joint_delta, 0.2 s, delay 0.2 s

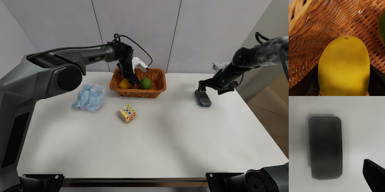R joints -11 105 -62 2 37 -9, 377 -350 86, 25 -1 -97, -1 -100 1, 99. L joints -32 137 -115 7 56 14, 489 57 55, 30 -2 -95, -70 -68 -21, 56. Camera 0 -10 483, 66 -3 -75, -1 -100 2

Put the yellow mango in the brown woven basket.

R500500500500500500501 L499496503500496499459
